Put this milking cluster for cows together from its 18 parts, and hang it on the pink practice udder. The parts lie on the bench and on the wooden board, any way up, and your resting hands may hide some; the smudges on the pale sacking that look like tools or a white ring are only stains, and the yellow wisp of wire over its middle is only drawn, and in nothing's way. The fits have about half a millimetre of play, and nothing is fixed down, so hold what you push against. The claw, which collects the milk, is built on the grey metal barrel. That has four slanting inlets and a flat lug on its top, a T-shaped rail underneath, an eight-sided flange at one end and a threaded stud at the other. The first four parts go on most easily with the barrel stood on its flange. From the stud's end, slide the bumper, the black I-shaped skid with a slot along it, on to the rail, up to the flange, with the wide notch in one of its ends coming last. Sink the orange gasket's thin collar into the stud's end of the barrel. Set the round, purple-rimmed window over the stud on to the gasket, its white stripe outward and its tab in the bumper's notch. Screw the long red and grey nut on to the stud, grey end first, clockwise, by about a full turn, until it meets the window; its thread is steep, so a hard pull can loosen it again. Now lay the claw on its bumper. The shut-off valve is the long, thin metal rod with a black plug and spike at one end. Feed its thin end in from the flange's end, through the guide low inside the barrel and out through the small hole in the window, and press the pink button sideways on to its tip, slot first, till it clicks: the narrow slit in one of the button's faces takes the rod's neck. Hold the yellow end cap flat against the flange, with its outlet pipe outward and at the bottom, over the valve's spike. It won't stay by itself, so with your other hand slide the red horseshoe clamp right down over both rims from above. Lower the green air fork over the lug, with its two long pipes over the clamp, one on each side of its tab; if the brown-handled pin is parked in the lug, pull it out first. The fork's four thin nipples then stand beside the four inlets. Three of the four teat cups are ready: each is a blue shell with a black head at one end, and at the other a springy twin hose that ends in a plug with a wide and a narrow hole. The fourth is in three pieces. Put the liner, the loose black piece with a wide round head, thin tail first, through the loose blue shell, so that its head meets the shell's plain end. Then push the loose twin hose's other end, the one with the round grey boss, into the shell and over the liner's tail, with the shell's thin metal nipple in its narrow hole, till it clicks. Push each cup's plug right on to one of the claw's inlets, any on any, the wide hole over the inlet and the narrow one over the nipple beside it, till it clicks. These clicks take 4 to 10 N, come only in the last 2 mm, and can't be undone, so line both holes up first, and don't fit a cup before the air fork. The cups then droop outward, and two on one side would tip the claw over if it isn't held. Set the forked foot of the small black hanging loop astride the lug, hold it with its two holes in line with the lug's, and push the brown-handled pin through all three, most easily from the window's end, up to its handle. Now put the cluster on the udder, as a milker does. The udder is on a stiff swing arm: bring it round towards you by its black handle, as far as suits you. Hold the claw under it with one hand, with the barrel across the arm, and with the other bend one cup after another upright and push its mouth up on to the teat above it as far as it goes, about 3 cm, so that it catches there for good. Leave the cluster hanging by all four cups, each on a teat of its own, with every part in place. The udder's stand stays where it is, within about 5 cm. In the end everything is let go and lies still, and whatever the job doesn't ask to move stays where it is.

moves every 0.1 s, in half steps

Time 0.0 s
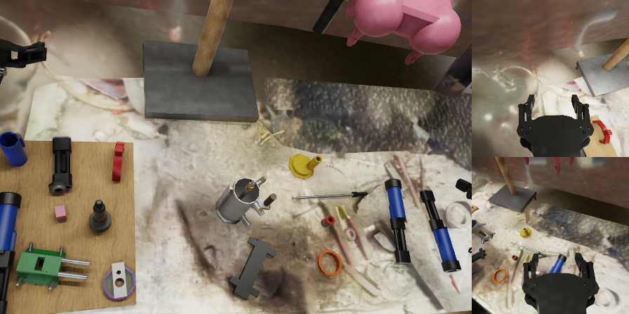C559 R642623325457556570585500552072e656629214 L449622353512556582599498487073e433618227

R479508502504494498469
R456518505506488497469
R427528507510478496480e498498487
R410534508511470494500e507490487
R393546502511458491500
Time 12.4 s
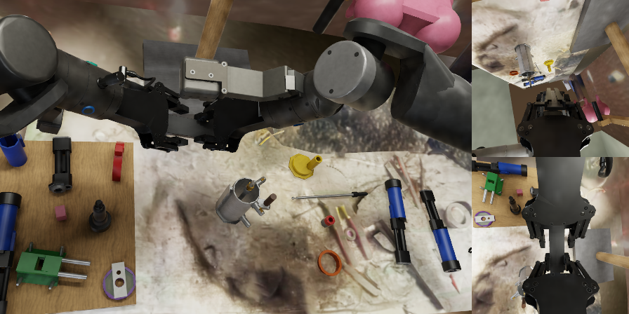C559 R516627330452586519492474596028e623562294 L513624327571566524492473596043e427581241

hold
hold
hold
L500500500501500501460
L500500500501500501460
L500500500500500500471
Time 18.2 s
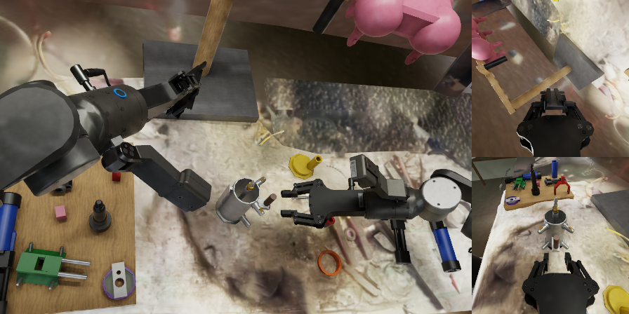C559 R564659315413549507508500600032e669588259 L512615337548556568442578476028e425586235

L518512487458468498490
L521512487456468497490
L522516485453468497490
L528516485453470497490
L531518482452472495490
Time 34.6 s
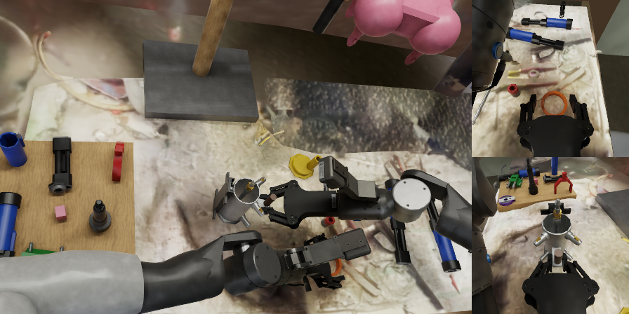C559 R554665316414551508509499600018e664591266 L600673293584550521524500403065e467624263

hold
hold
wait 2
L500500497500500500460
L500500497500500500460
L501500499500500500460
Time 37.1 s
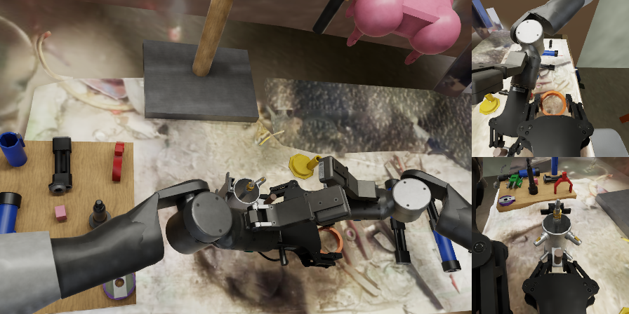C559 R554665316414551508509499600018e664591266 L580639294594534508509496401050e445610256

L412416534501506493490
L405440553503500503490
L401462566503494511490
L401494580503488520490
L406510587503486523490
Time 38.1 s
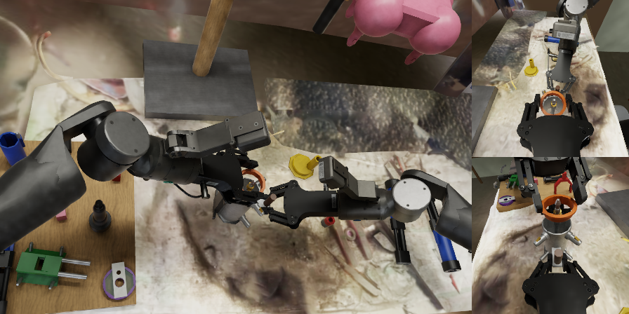C559 R554665316414551508509499600018e664591266 L549641316586548515517501401050e434599250

L501524499e506518497
L501510501e503514497
hold
hold
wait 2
L503502500500500503490
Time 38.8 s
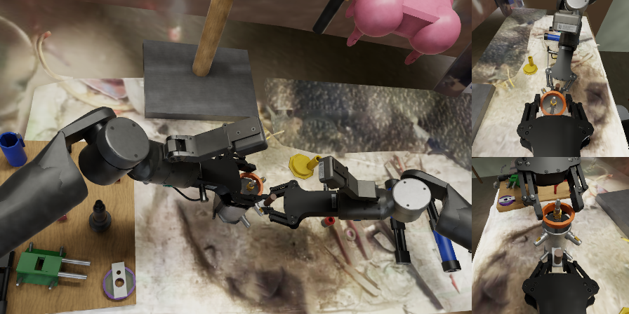C559 R554665316414551508509499600018e664591266 L549644316586549515517500401050e435601250

L504508498
L504506498
L501506499
hold
hold
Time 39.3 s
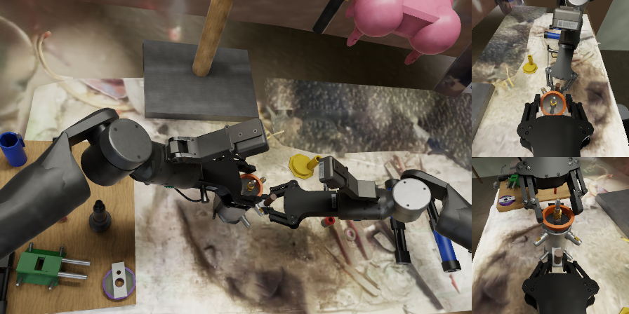C559 R554665316414551508509499600018e664591266 L549645316586550515517500401050e435601250

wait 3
L501502499
hold
L501502499
L500502500
hold
L500502500
hold
L500502500
L500502500
L500504500
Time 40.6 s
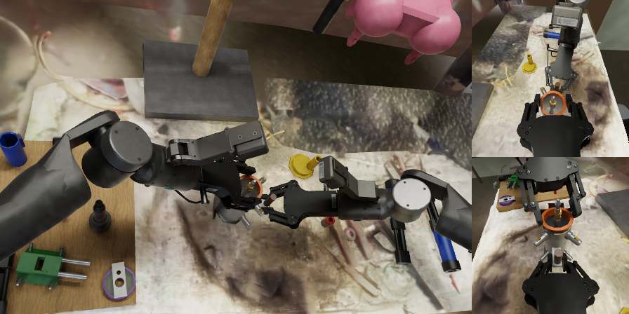C559 R554665316414551508509499600018e664591266 L549646316586550515517500401050e436602250

hold
L499502501
L499502501
L500504500
L500506500
L500506500
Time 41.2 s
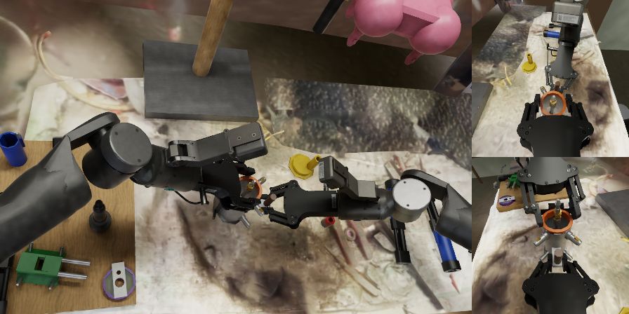C559 R554665316414551508509499600018e664591266 L549648316586550515517500401050e436602250

L500504500
L500502500
L500502500
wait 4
L500500500500498500514
L500500500500498500512
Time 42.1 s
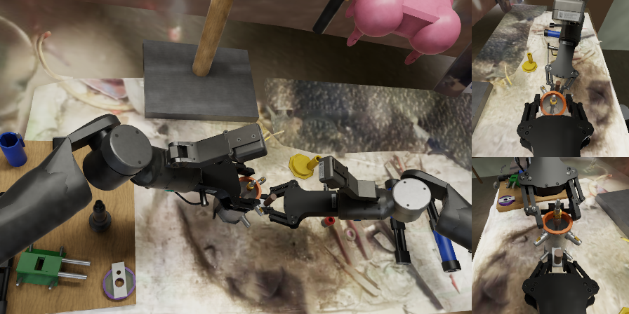C559 R554665316414551508509499600018e664591266 L549648316586550515517501402055e436602250

L500498500500500500510
hold
hold
hold
L489492497500500500506
L479488496500500500506
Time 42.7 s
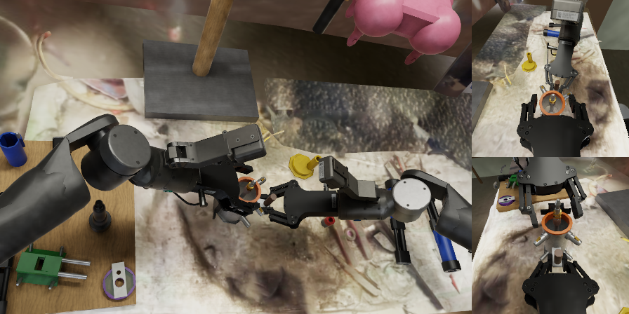C559 R554665316414551508509499600018e664591266 L548648315585550515517500401063e435602249

L463482492501502501500
L453478485504506504500
L443494470513522515500
L438510455519536524500
R500500497500504500490 L435518449520540528500
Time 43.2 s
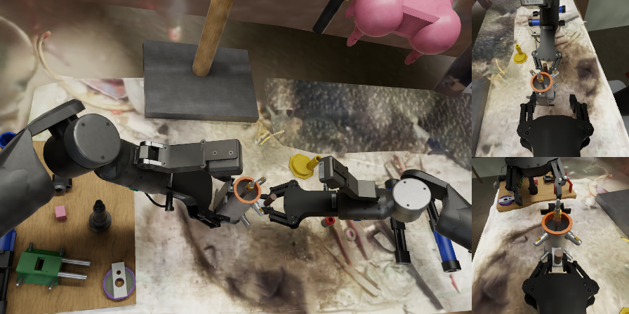C559 R554665316414551509510499600018e664591266 L535648307580559504497511401065e430596244

R498500496500510500490 L435518449519538529500
R498500490500516500490 L434518448518538531500
R498500487499520501490 L435518446516540532500
R498500484499522501490 L435518446513538532500
R497500483499524501490 L434516445512538534500
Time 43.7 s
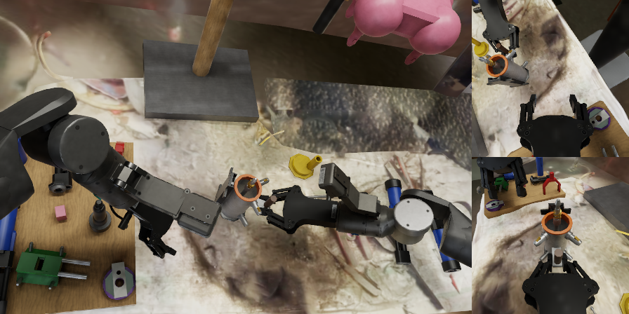C559 R554665316417551524527498596018e667591262 L518653293558581488458518411065e427589241

R494500480499524501490 L432518443512538537500
R492500479499524501490 L432518443511536538500
R493500482497522500490 L441516449506530534500
R493500482497518500490 L448514453505526530500
R493500485499514501490 L460512461503522523500e499464499
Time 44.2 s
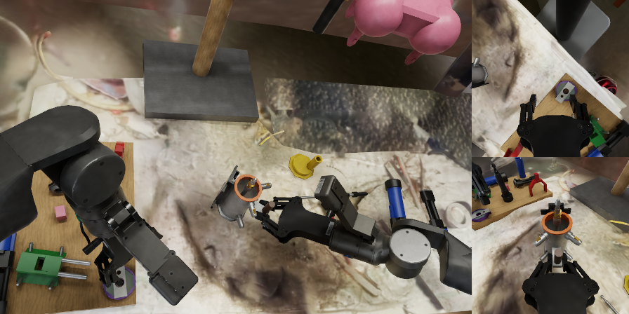C559 R553664314424551541546498589018e668592259 L502658281527595482431506428065e426585239

R494500486499512501490 L468508470502516518500e499460501
R494500489499506501490 L477504484502510513500
R496500490499502501490 L487502490502506507500
R496500493 L496502493
R496500493 L498500496e500486503
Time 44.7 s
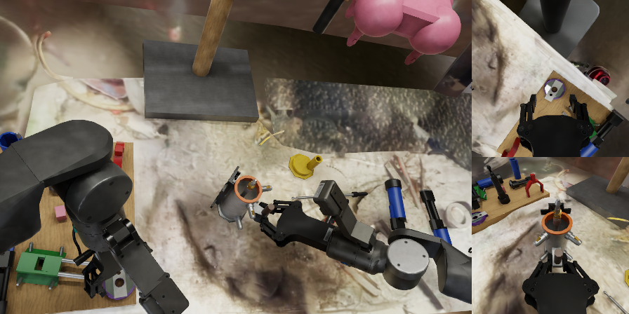C559 R553665313426550545551498586018e668593259 L498659277518597482426501433065e426580239

R496500493 Le502486504
R497500494
R497500494
R496500496
R496500496
R497500494
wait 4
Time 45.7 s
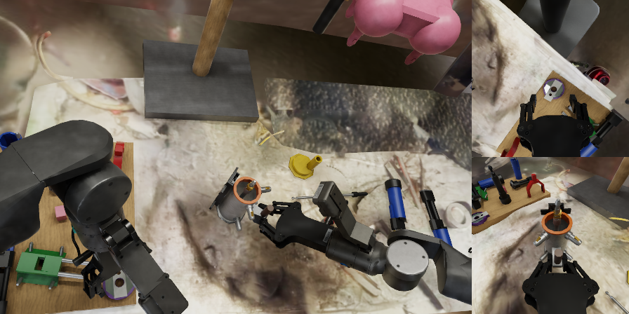C559 R552665312426550544551498586018e668593259 L498659277518597482426501433065e426578239

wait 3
L500508500
L499516499
L496528499
L494536497497500503500e506486514
L497536494e507480518
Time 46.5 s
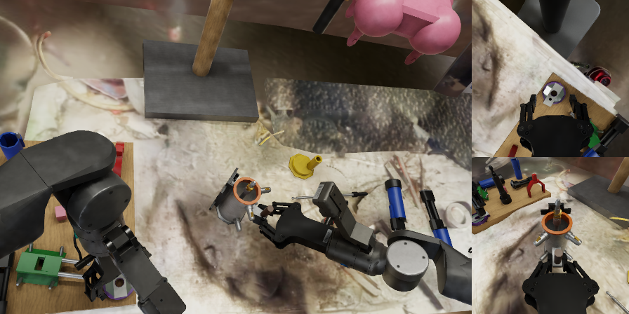C559 R552665312426550544550499586018e668593259 L498665276518597481426501433065e426578241

L496532496
L498526496
L500522497
L500516497e506484511
L499510499e507478510
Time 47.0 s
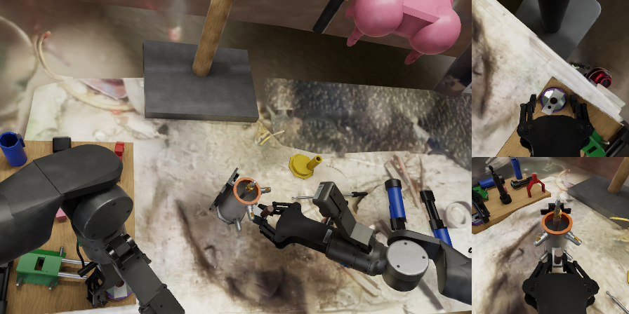C559 R552665312426550544550499586018e668593259 L498670275518597481426500433065e428576243

L496504502
hold
hold
hold
L499500501500500500460
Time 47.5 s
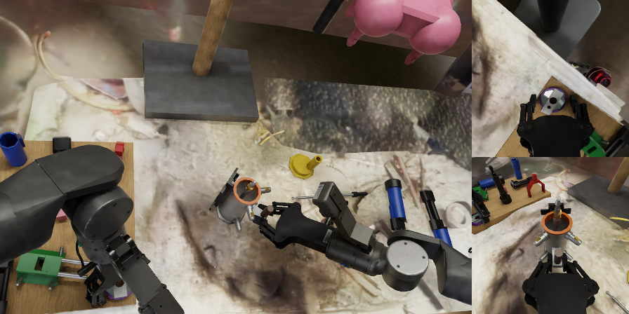C559 R552665312426550544550499586018e668593259 L498670275517597481426500433060e428575244

L499500501500500500460
L499500501500500500460
L499500501500500500460
L500500500500500500460
L500500500500500500460
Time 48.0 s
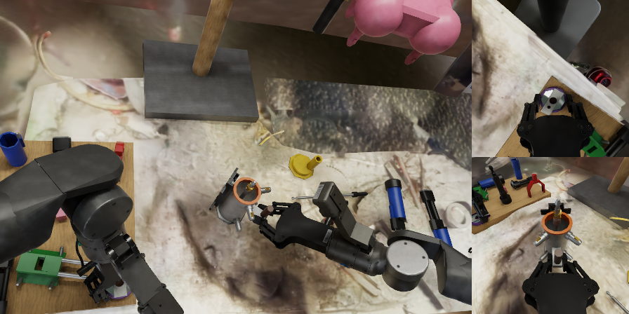C559 R552665312426550544550499586018e668593259 L498670276517597481426500433051e428575244

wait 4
L500490500
L500480500
L499464501
L500456503
L515438517501492499490e506458500
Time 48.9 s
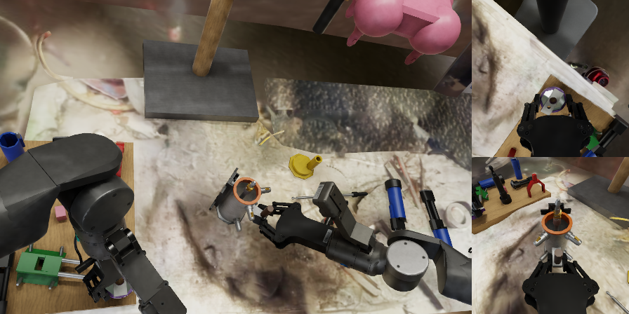C559 R552665312426550544550499586018e668593259 L499663275518596480427499432051e428572243

L527424526501486499490e514446511
L545418546504478501490
L561418558503470503490
L572420566504466501490
L578426569504466501490e553446551
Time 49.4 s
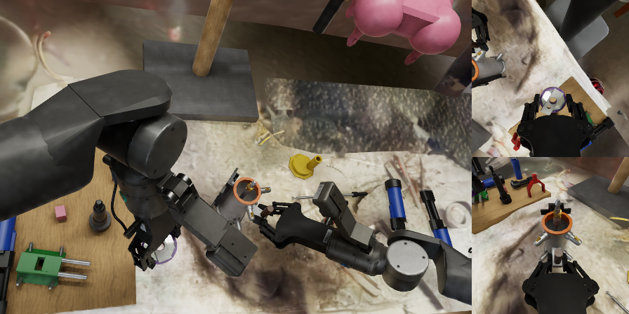C559 R552665312426550544550499586018e668593259 L513643287522596485446499416051e436561251

L584438572503464500490e563446555
L582448576504462501490
L587464577503458500490
L595476577501458501490
L585496567500462500490
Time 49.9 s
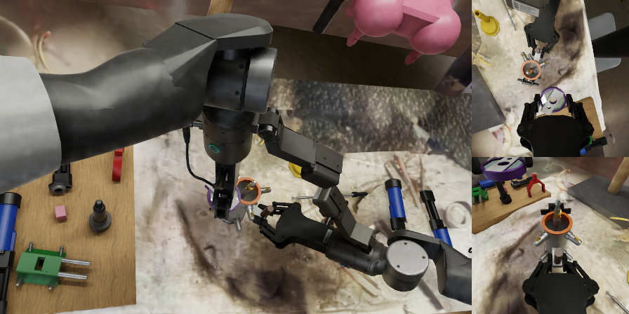C559 R552665312426550544550499586018e668593259 L533634304525597495478500403051e451553265

L576506559501468499490
L558514544500474500490
L547516532500482500490
L529514519500488500490
L516510510499494499490
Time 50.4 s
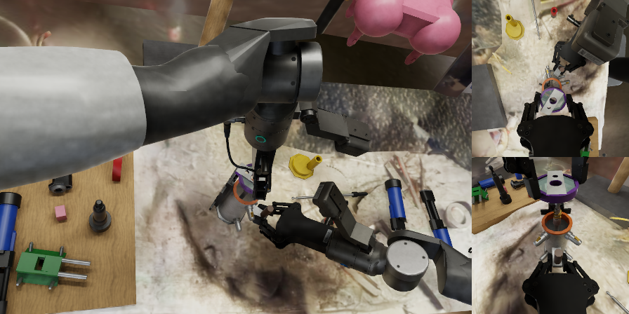C559 R552665312426550544550499586018e668593259 L547637315526597501499501400051e463558274

L507504504
Le506492500
Le504490498
L497500503
hold
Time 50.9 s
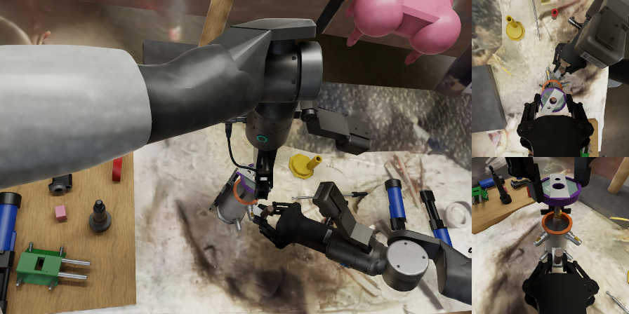C559 R552665312426550544550499586018e668593259 L548637315526597501499501400051e464557274

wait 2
L500502500
L503504500501502501490
L504512498
L501520499
L499522499
L500522497
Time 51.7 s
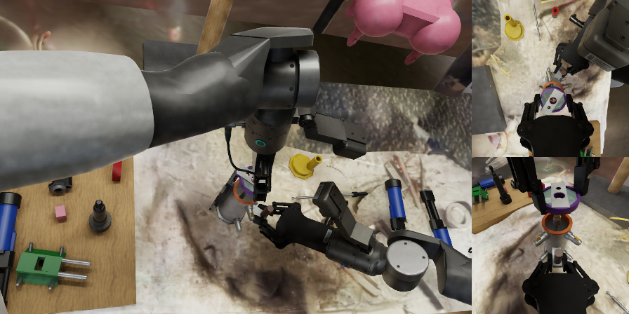C559 R552665312426550544550499586018e668593259 L548640315526597501499501400051e464559275

L501518499
L500516497e504494498
L499510499e504488498
L497504500
hold
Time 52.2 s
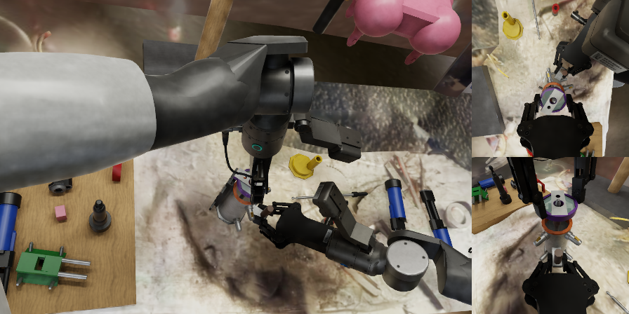C559 R552665312426550544550499586018e668593259 L548643315526597501499501400051e465558275

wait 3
L501502499
L501504499
L500504497
L500504497
L500504497
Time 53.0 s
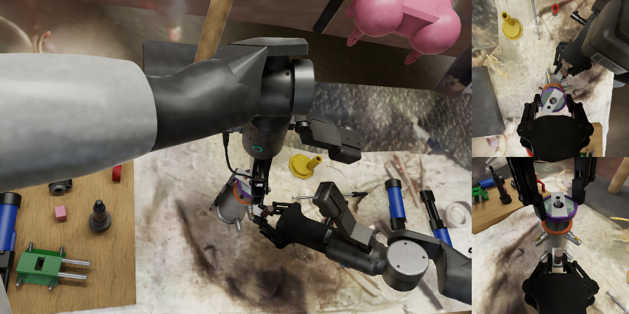C559 R552665312426550544550499586018e668593259 L548643315525597501499502400051e465558275

L500504497
L500504497
hold
L500504500
L500504500e503490497
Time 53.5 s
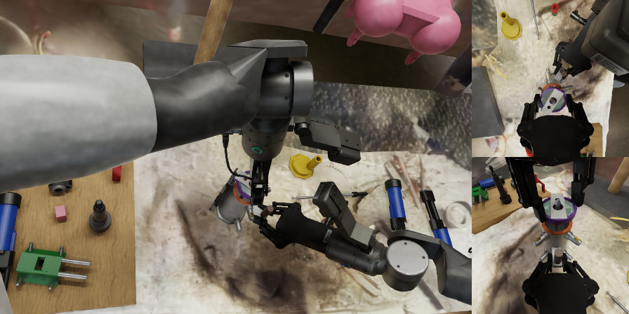C559 R552665312426550544550499586018e668593259 L548644315526597501499501400051e465559275

L500504500e503488497
L499504501
L499506501
L500508500
L500508500
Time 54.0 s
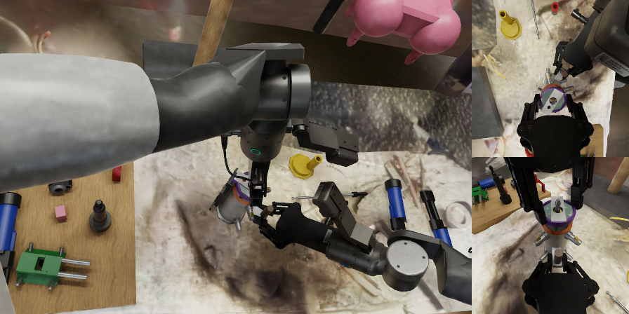C559 R552665312426550544550499586018e668593259 L548645315526597501499501400051e466558275

L500508500
L500504500
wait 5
L500502500
hold
L500502500
L499504501
L499504501
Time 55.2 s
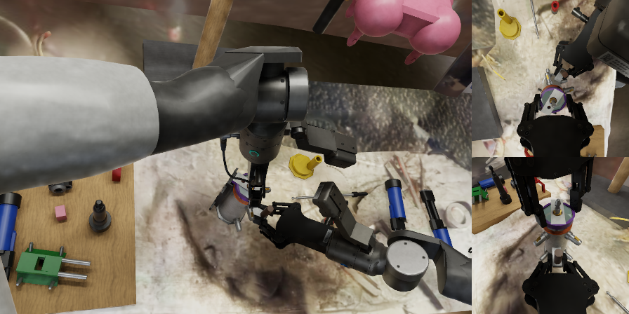C559 R552665312426550544550499586018e668593259 L548646315526597501499501400051e466559275

hold
L500502500
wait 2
L500502500
hold
L500502500
L500504500
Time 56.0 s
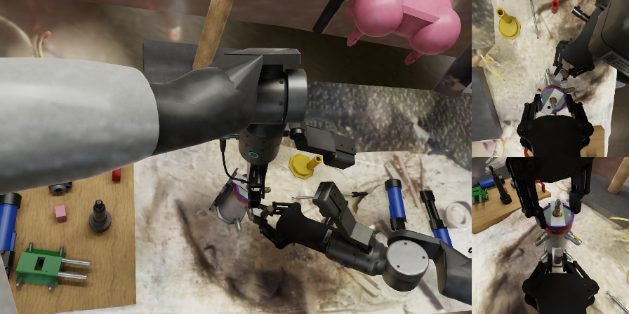C559 R552665312426550544550499586018e668593259 L548647315526597501499501400051e466559275

L500504500
L500506500
L500506500
L500506500
L499504501
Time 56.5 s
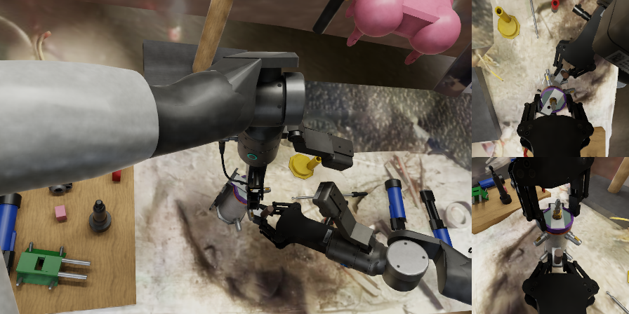C559 R552665312426550544550499586018e668593259 L548649315526597501499501400051e466560276

L499504501
hold
hold
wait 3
L500500500500500500514
L500500500500500500512
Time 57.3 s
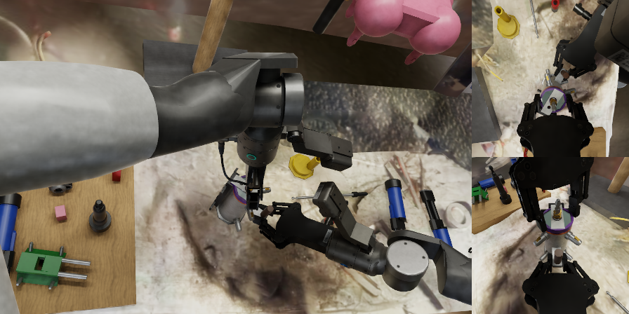C559 R552665312426550544550499586018e668593259 L548649315526597501499501400056e466560276

L500500500500500500510
hold
hold
hold
L500488500
L500474500
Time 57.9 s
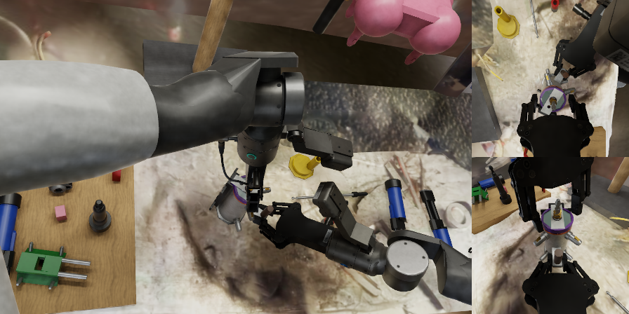C559 R552665312426550544550499586018e668593259 L548648315525597501498501400061e465560275

L501466501504486496500
L501466501505474491500
L500480497507462487500
L503494497510454484500
L503502491508452483500e453552485
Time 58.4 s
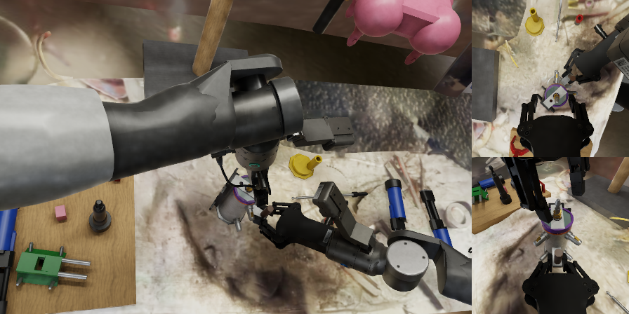C559 R552665312426550544550499586018e668593259 L548643317531593517531507405061e456567273

L504502490508452483500e466526484
L499500499511450486500
L498502496510448484500
L500502494510450484500
L498504493510452484500
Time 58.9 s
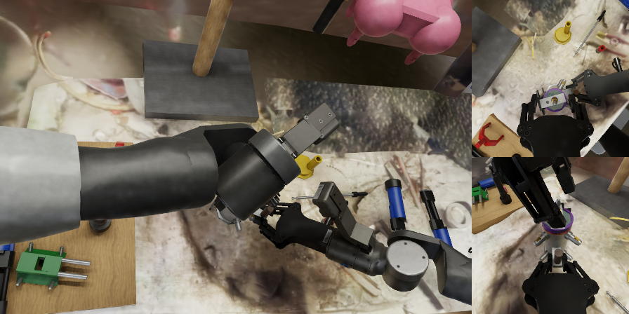C559 R552665312426550544550499586018e668593259 L548643318531586542571508430061e451572270

L498506493510452484500
L498506493510450484500
L501506490507458487500
L505506489505466489500
L504502493504472490500
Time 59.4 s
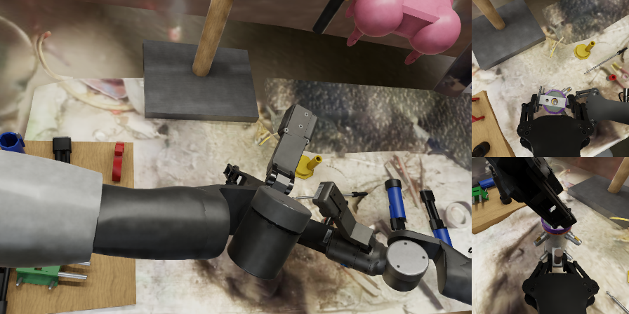C559 R552665312426550544550499586018e668593259 L547643318520578559594503465061e454577273

L507502493504478493500
L504500496503486494500
L506500494500494497500e511482505
Le507478504
hold
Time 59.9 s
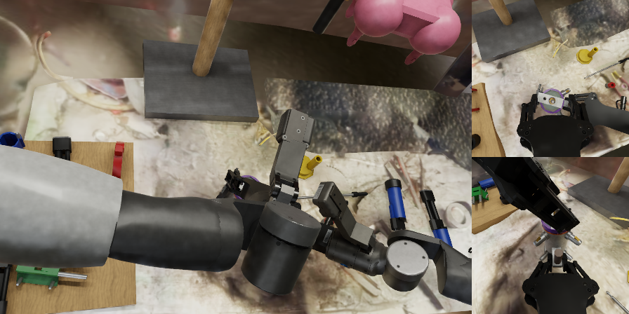C559 R552665312426550544550499586018e668593259 L547643317517577562597500474061e457577275

hold
hold
hold
L500500500500500500469
L500500503501500499469
L500498503501500499479
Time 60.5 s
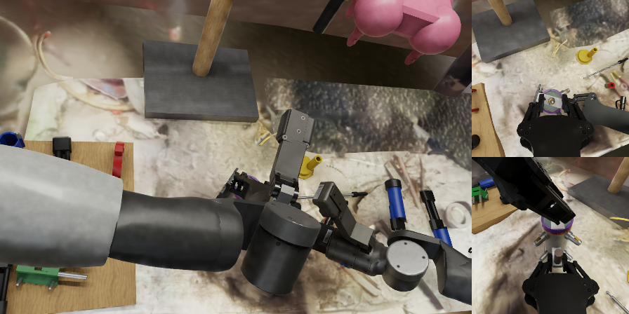C559 R552665312426550544550499586018e668593259 L548643317517576562596500474033e457577275

L499498501500500500495e503478500
Le503478500
hold
hold
hold
hold
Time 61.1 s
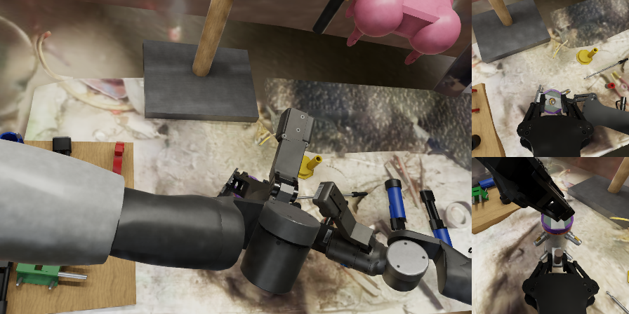C559 R552665312426550544550499586018e668593259 L547643317517577562597500474031e458574275

L500500500500500500469
L500500500500500500469
L500500500500500500482
L500500500500500500493
L500500500500500500493
L500500500500500500493
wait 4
R500500500500500500514
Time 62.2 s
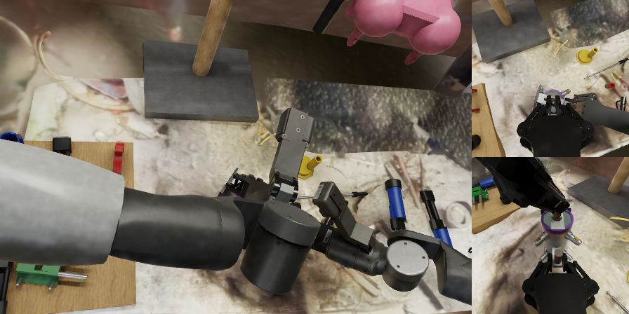C559 R552665312426550544550499586018e668593259 L547643317517577562597500474008e458574275

R500500500500500500512
R500500500500500500510
hold
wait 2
R508494494
R520486488
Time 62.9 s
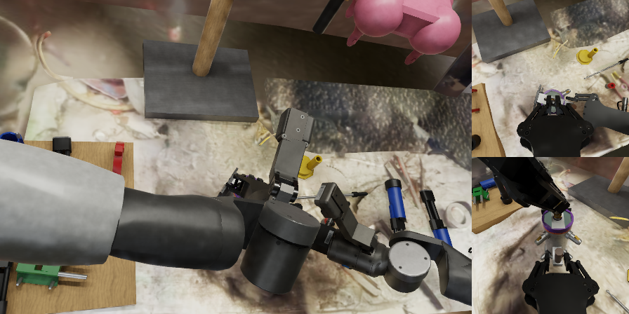C559 R553664311426550544550499586028e669592257 L547643317517577562597500474008e458574275

R534478482501498499500
R539476479503496497500
R538486489515478490500 Le503484500
R530498498527460484500 Le504480501
R531504511532456481500 L501500499500512500493
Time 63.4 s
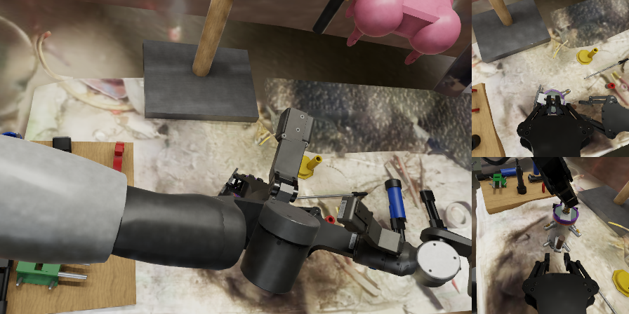C559 R561660307421551534530484594028e673587249 L548643317518577562596500472008e457572274

R531504513532456481500 L503500500500522500493
R531502513532458481500 L497500500501532501493
R531502513532458481500 L496500502501538501493
R530502512531456480500 L492500503501544501493
R530502512531456480500 L492500503501548501493
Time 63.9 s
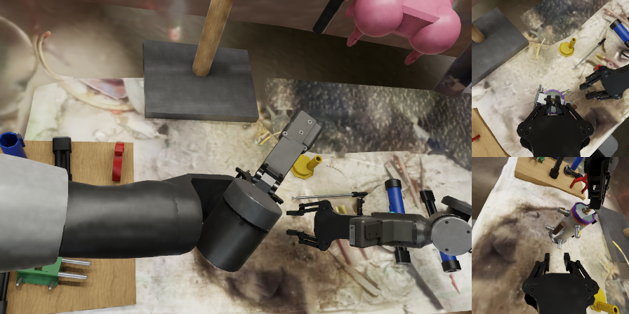C559 R568661307420558515485456589028e673585250 L550643316539576551580499439008e448570268

R527500512532456481500 L489500506500548503493e457508464
R527500512531454482500 L490500507500550503493e467512471
R527500512531454482500e493510513 L492500509500548500493
R529502514532456481500e495512511 L493500507500548500493
R527502509531456482500 L492500506501550501493
